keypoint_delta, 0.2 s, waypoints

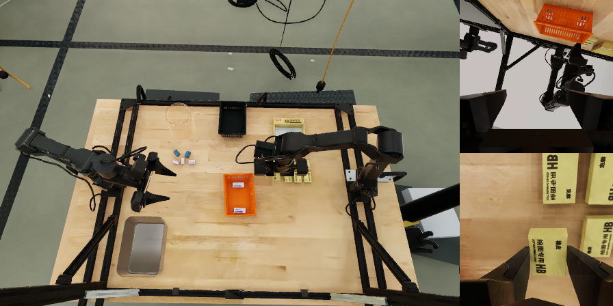R 180 966 334, -2 100 -4, 100 2 0, 27. L -182 808 242, 96 21 -17, 12 25 96, 80. Camera 1009, 0 92 40, 100 0 0

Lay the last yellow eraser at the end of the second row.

R512506502526500498471499495 L500500500500500499500500499
